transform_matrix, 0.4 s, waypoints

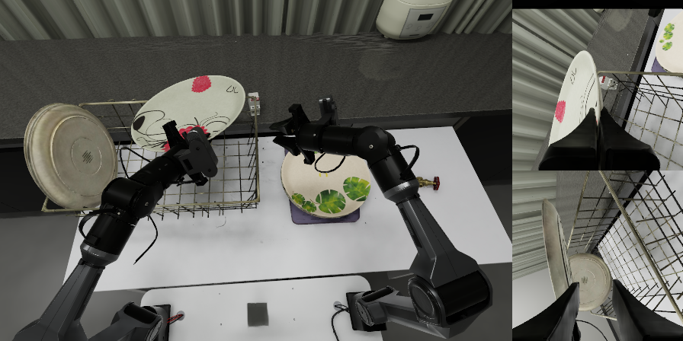R 370 -66 355, 52 70 -50, -42 -30 -86, 31. L 353 98 369, 79 -47 -39, -57 -35 -74, 3. Camera 4 5 865, 47 -3 -88, -6 -100 0
right matrix: 0.748 -0.417 0.517 0.370 -0.650 -0.300 0.698 -0.066 -0.135 -0.858 -0.495 0.355; gripper: 0.031
left matrix: -0.213 -0.570 0.794 0.353 -0.813 -0.347 -0.467 0.098 0.542 -0.745 -0.390 0.369; gripper: 0.003

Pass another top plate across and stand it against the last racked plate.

right matrix: 0.624 -0.578 0.525 0.350 -0.764 -0.313 0.564 -0.109 -0.162 -0.753 -0.637 0.283; gripper: 0.032
left matrix: -0.040 -0.568 0.822 0.352 -0.648 -0.612 -0.454 0.149 0.761 -0.551 -0.343 0.394; gripper: 0.000
